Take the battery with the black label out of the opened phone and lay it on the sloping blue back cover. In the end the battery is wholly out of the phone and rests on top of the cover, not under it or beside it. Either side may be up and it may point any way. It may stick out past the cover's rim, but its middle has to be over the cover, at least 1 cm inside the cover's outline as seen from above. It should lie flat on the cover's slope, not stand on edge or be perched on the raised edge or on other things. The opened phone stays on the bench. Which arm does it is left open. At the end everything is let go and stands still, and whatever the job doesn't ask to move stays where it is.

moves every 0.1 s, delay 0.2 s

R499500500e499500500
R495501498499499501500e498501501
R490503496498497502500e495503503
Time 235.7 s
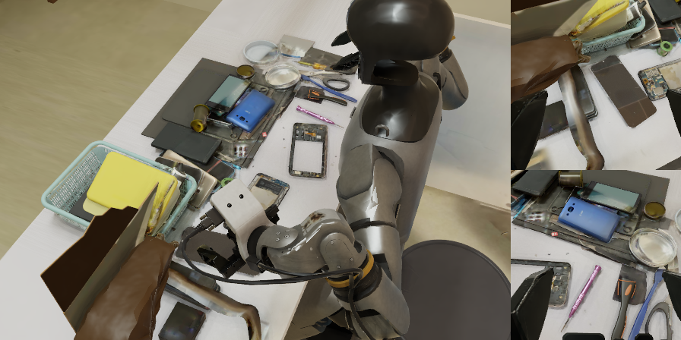C549 R537687489418558501504504600082e594685461 L483670363445560558571496570082e537666329

R484505493497494502500e492504504
R479506490496493503500e490505506
R474507487495491503500e487506507
R470507482494489503500e485506508
R466508478494488503500e482507509
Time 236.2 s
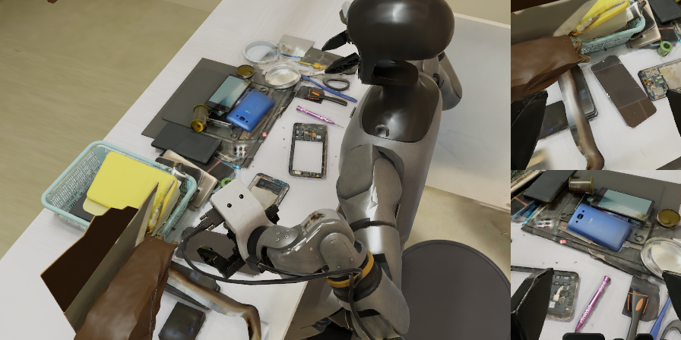C549 R531689487417555494498509600082e591687462 L483670363445560558571496570082e537666329

R464508474494486503500e480507509
R462508469494485503500e478507510
R461508464494483502500e476506510
R461507459495482501500e473505510
R463507455496481500500e471503510
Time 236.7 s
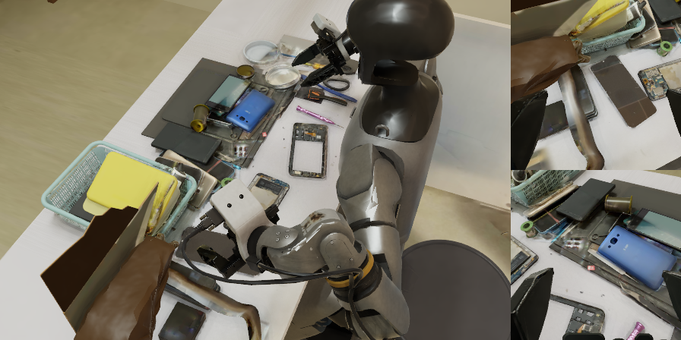C549 R515692477417549474479517596082e582690466 L483671363445560558571496570082e537666329

R466507451497480499500e471502510
R470508448498479498500e470500509
R474508446500479498500e469498509
R479509446502479497500e469496508
R484510445504479497500e469495507
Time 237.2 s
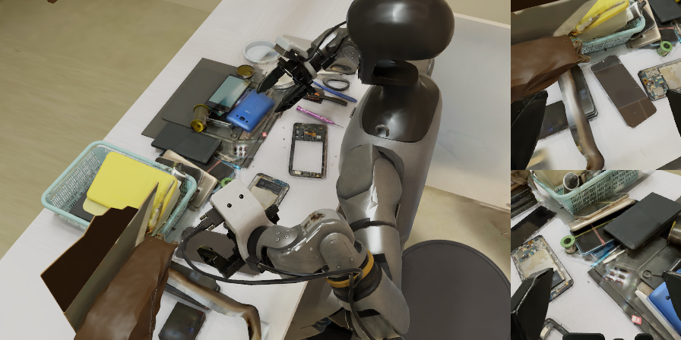C549 R499694457427546449453521586082e569691471 L483671363445560558571496570082e537666329

R489511448506480496500e469493507
R494513450508480496500e469491505
R498515454510481495500e470490505
R502518460511483495500e472489504
R505520465512484495500e474488503
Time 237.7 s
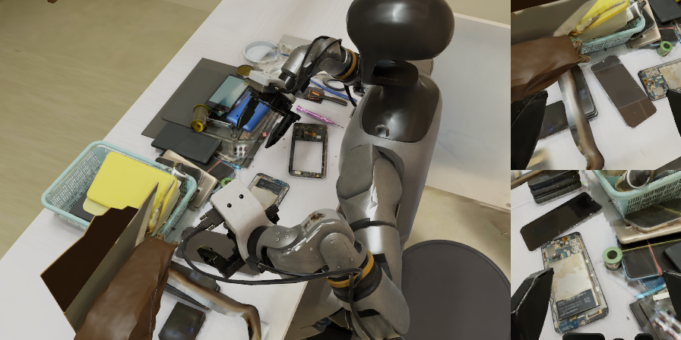C549 R493698435447554435431517570082e556688473 L483671363445560558571496570082e537666329

R508521471513485496500e477487502
R509520477514486497500e478487501
R509519482514488498500e480487501
R508518487514490498500e481487500
R507517492513491498500e483488500
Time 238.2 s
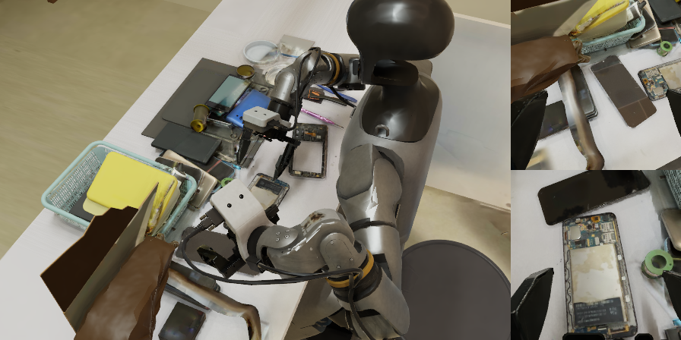C549 R496707422466570437418510556082e545683474 L483671363445560558571496570082e537666329

R507516496512492498500e486489500
R505512498510493500500e488490500
R504509499508495500500e490492500
R501505499506496501500e492493500
R499501499504497502500e494495499
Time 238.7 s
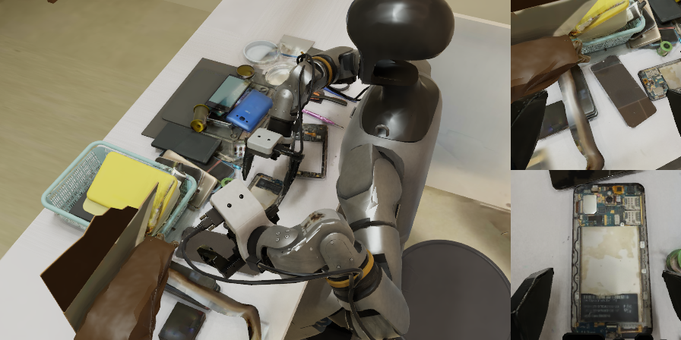C549 R500715420477582448412504547082e539679474 L483671363445560558571496570082e537666329

R497498499502498502500e496497499
R496496498
R496495498
R495495499
R495494499500500503500
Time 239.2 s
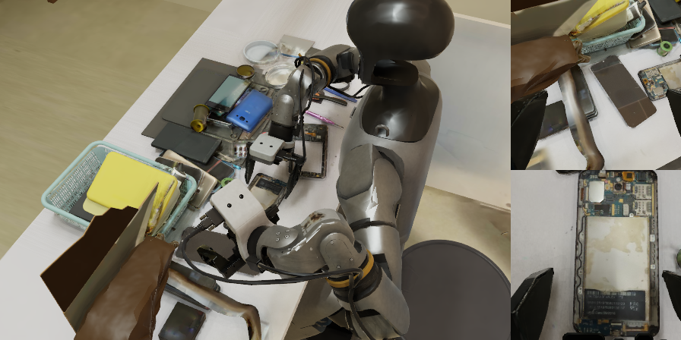C549 R501718420479585451411504545082e538678474 L483671363445560558571496570082e537666329

R495494499500500503500
R495494499500499503500
R495494498499499503500
R495494498499499503500
R495494498500499503500
R495495499
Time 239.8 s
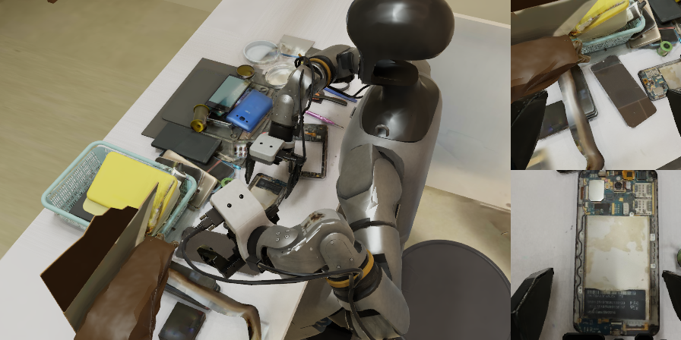C549 R501718420479585451411503545082e537678474 L483671363445560558571496570082e537666329

R495495499
R495495499
R495494499500500503500
R495494499500500503500
R496495499
R496495498
R497495498
R497496499
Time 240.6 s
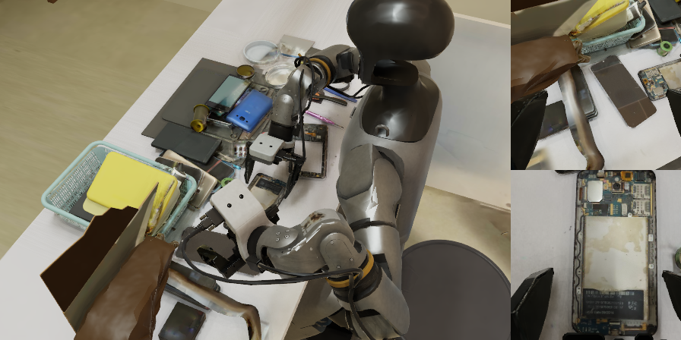C549 R500717420478585451411503545082e537678474 L483671363446560558571496570082e537666329

R497496499
R498497499
R498497499
R498497500
R498497500
R498497500
R498497500
R496503501500500501487
R495509501500500501487
R495509502500500501492
R497508501
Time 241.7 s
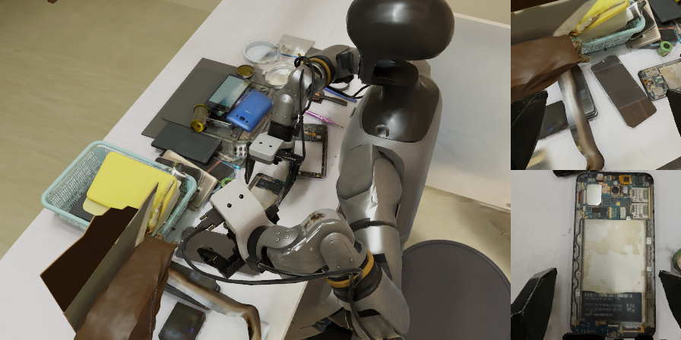C549 R500718420478584451411502545074e537678474 L483671363446560558571496570082e537666329

R498508501
R499509500
R499510499
R499510500
R499510500
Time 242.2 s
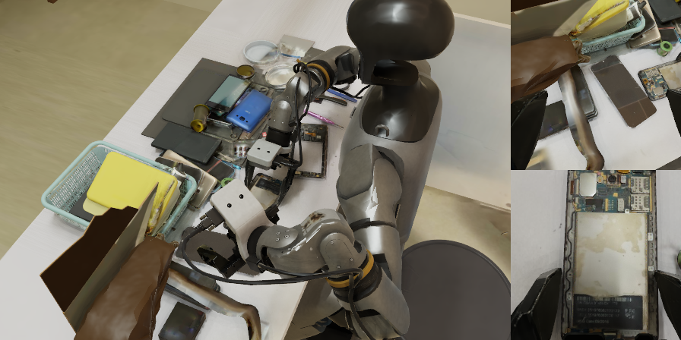C549 R499722420477584451411502545070e538679474 L483671363446560558571496570082e537666329

R499506499
R501505500
R503505502
R503505502
R503505502501501499460
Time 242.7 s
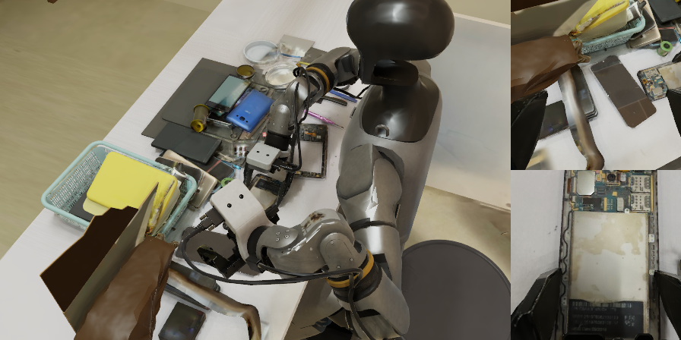C549 R498723419476583450410501544069e539680474 L483671363446560558571496570082e537666329

R503505502501501499460
R502504503501501499460
R502505504502501498460
R502505504502501498460
R502505505502501498460
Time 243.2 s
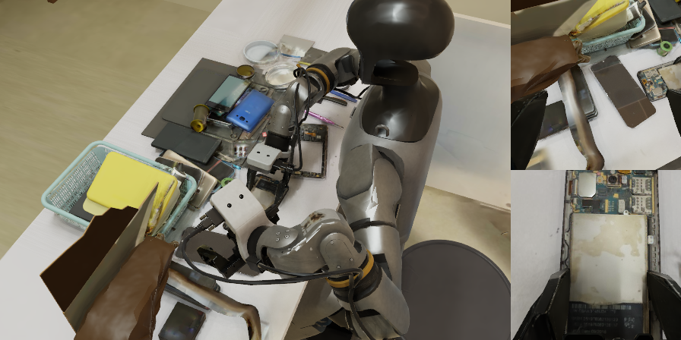C549 R498723419476583449410501544055e539680474 L483671363446560558571496570082e537666329

R502495504
R502485504
R502471504
R499459500
R499455499
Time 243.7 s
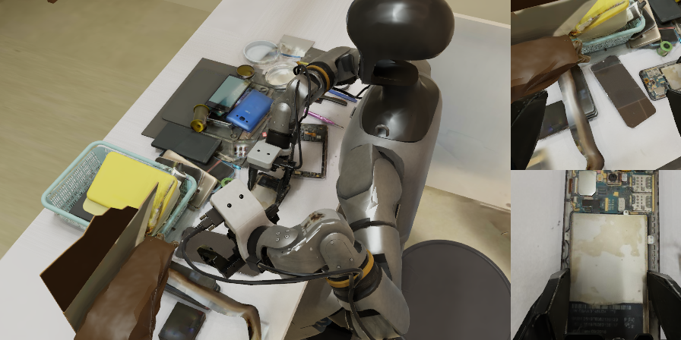C549 R499722420478585452411502545055e538679474 L483671363446560558571496570082e537666329

R500456499
R500470499
R500485500e495492501
R499495500
R498497499
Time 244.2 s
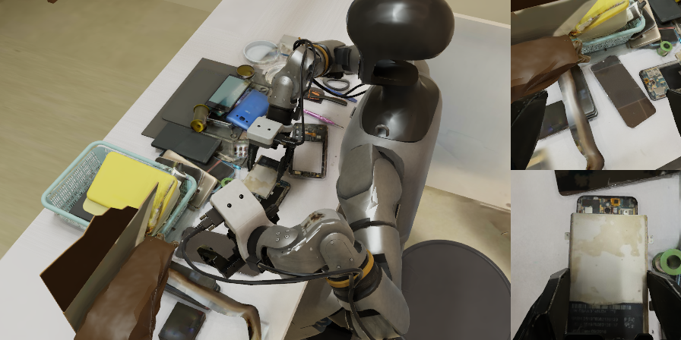C549 R499706420477584451411502545055e533674473 L483671363446560558571496570082e537666329

R498498498
R498497499
R498497499
R498497499
R497497499
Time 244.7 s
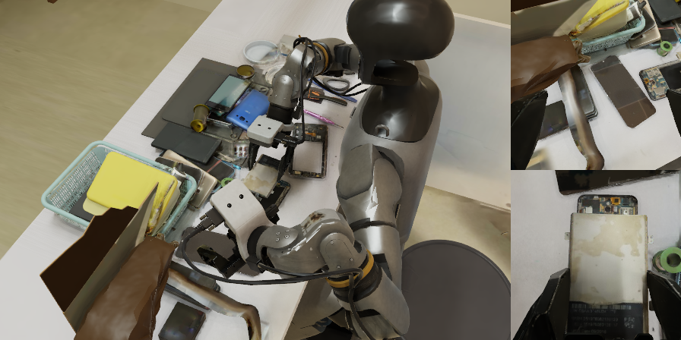C549 R499706420478585451411502545055e533673474 L483671363446560558571496570082e537666329

R497497499
R497497499
R498497499
R498497499
R498497499
R498497499
R498497499
R498497499
R498497499
R498497499
R498498499
R498498499
R498498499
R499498500
R499498500
hold
R497498500499501501490e501500501
R493498502497503501490e503500502
R487496505494506501490e507501505
R481496510490509501490e511502507
R474494515488512503490e514503509
R469493523488514505490e517503510
R466492531488514507490e518502510
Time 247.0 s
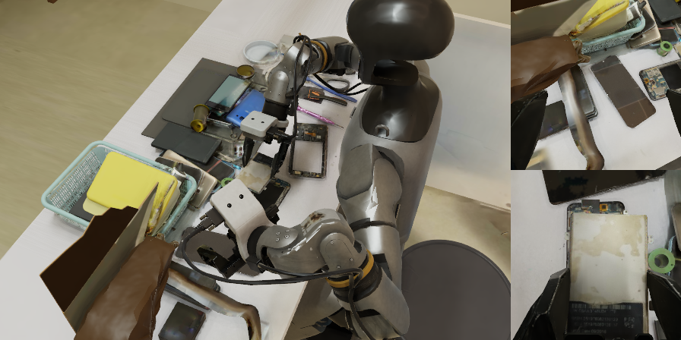C549 R495705422474581447414506551055e536673475 L483671363446560558571496570082e537666329

R467494541490514508490e521502511
R470495549492514510490e523501511
R475496556496512511490e524499510
R482497562500510512490e524498510
R490500567504508511490e524496509
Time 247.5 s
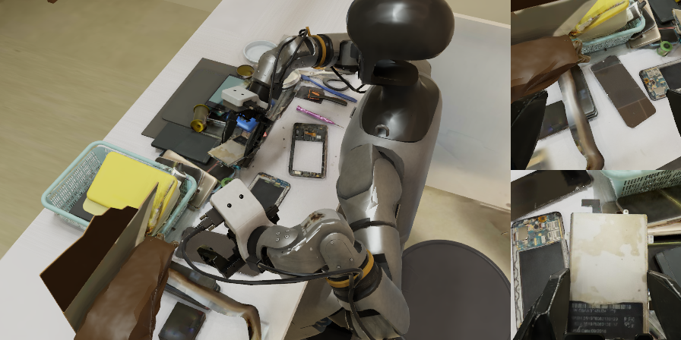C549 R483705438456570443426509567055e545674480 L483671363446560558571496570082e537666329

R501502568507505509490e525495508
R509503566510503507490e523494507
R517505561512500505490e522494505
R522505556513498502490e520493505
R525505551513497500490e517492504
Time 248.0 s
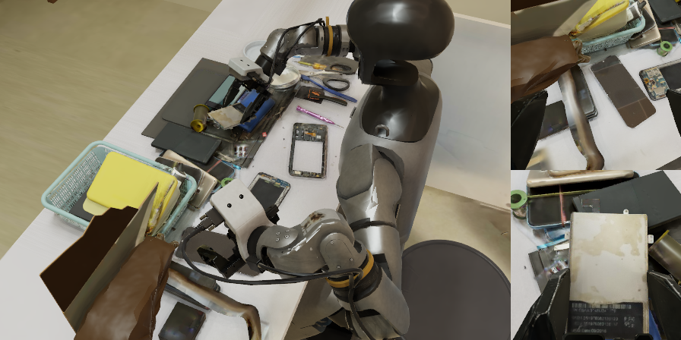C549 R483708466444568453433496574055e555673484 L483671363446560558571496570082e537666329

R526505544512497498490e515492503
R525503536510497498490e513493502
R520502527508498498490e510494502
R513500518506499499490e507496501
R506498510503500500490e504497501
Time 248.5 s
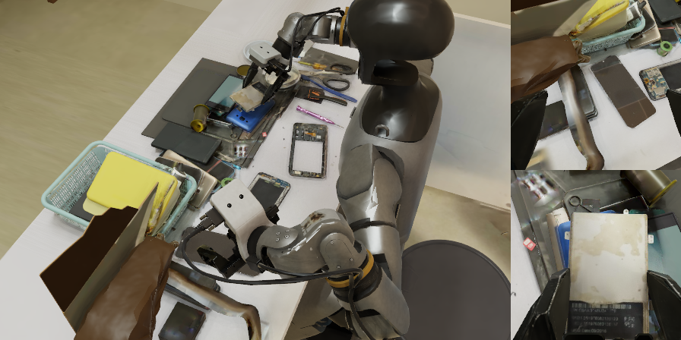C549 R494712485448577462430486570055e562670485 L483671363446560558571496570082e537666329

R503497506
R502497505
R502498504
R501498503
R501498503
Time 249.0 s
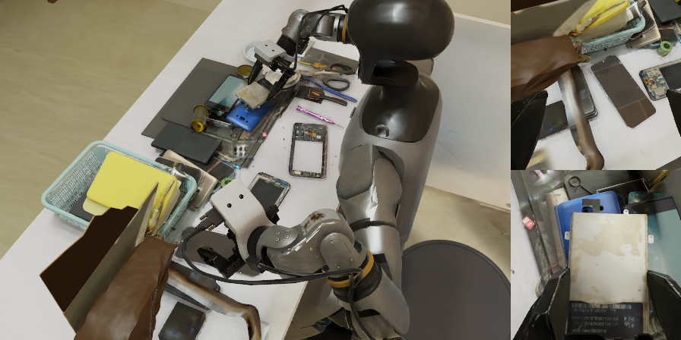C549 R496712488449578464429484568055e563670485 L483671363446560558571496570082e537666329

R501497503
R501497503
R501497503
R501497503
R501497503
R500498502
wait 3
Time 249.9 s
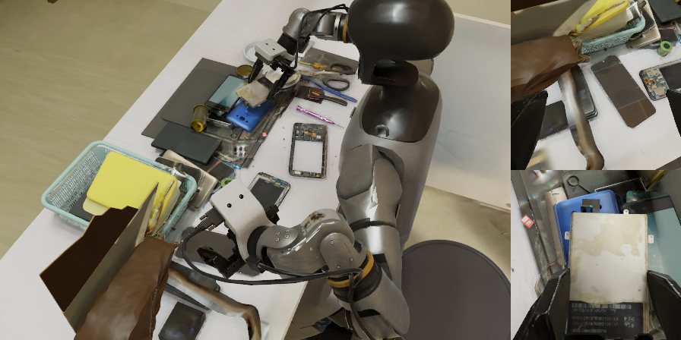C549 R496712488448578465429484569055e563669485 L483671363446560558571496570082e537666329

R497503498
R493507495
R493506496
R493508495
R492509494
R493508494
R493508495
R491509494
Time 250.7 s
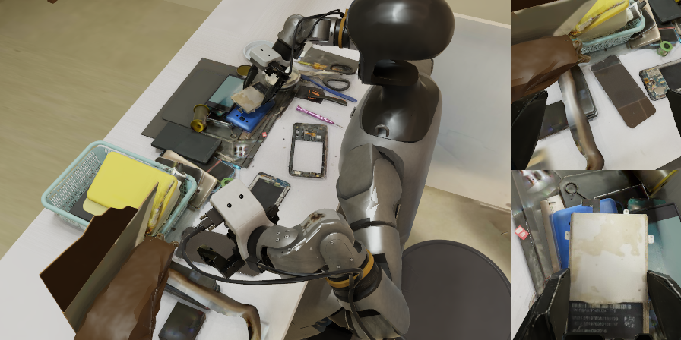C549 R493714486448578464429484569055e561671485 L483671363446560558571496570082e537666329

R493508494
R497507497
R499506500
R499507499
R499507499
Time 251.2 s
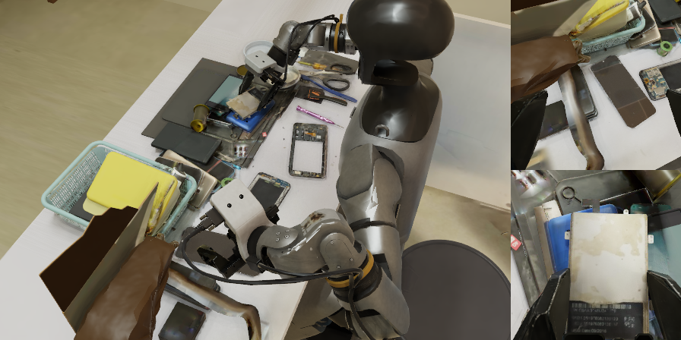C549 R491717484448578465430484569055e559673484 L483671363446560558571496570082e537666329

R499505499
R500503499
R500502498
R500502498
R500502498501498500517
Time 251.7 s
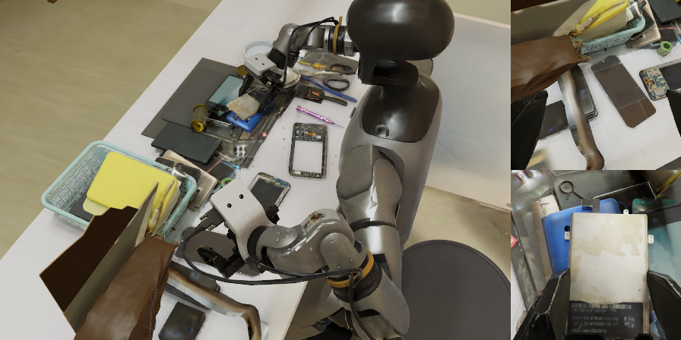C549 R491718484448578465430484570055e559674484 L483671363446560558571496570082e537666329

R500502498501498500517
R500502498501499499515
R500502498
R500502498
R500501499
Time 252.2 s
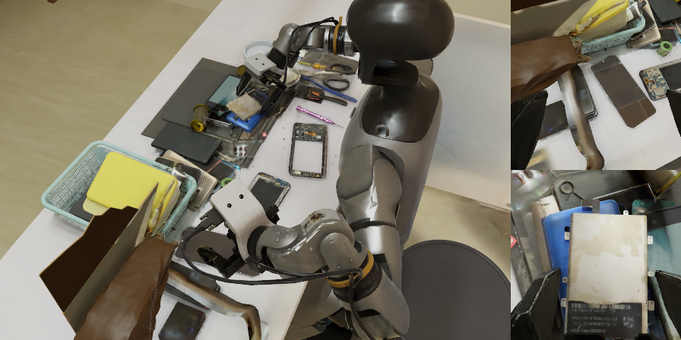C549 R491718484448578465430484569071e559674484 L483671363446560558571496570082e537666329

R500502499
R501494498
R503487498
R502465496
R501449497
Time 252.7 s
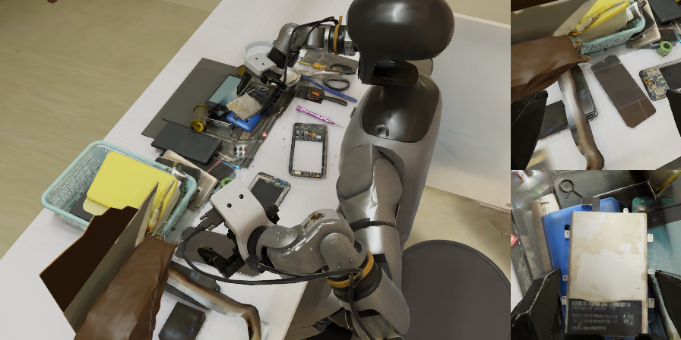C549 R491717485448579466429484569071e559673484 L483671363446560558571496570082e537666329

R499461497
R499482495
R500498497
hold
hold
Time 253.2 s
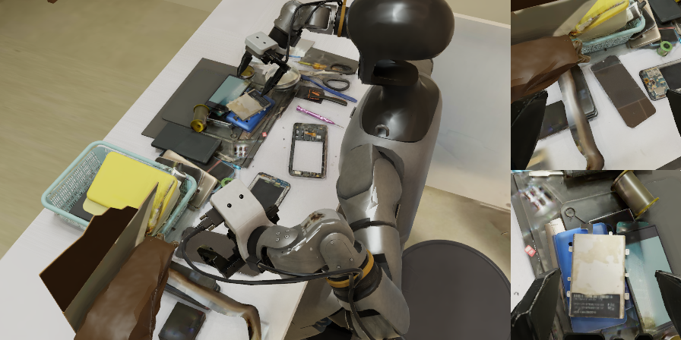C549 R491704484449579465429484569071e560667486 L483671363446560558571496570082e537666329

hold
hold
hold
hold
hold
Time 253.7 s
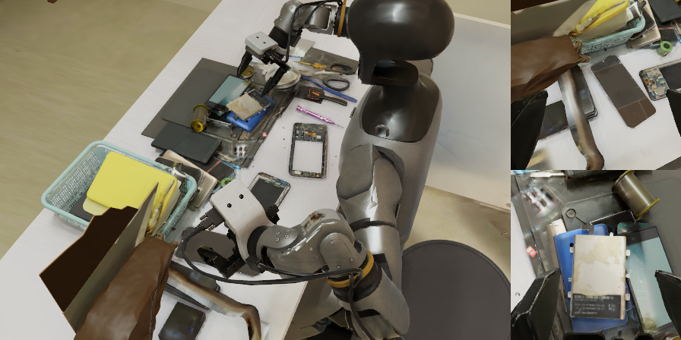C549 R491704484449579465429484569071e560667486 L483671363446560558571496570082e537666329

hold
hold
hold
hold
hold
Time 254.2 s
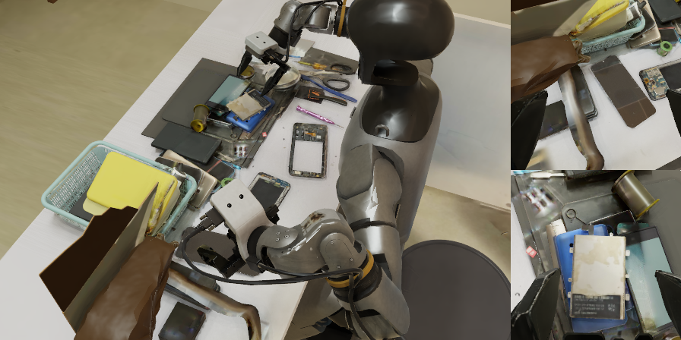C549 R491704484449578465429484569071e560667486 L483671363446560558571496570082e537666329

hold
hold
hold
hold
hold
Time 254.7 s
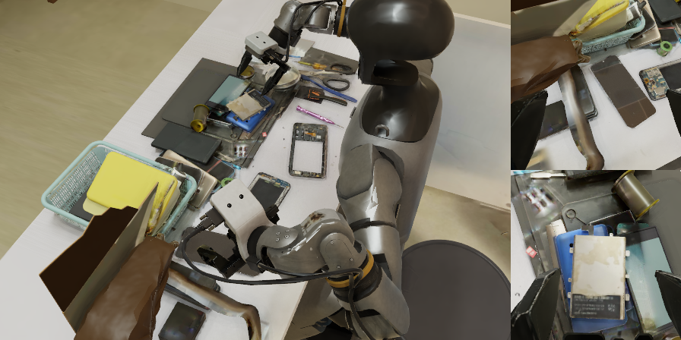C549 R491704484449578465429484569071e560667486 L483671363446560558571496570082e537666329

done
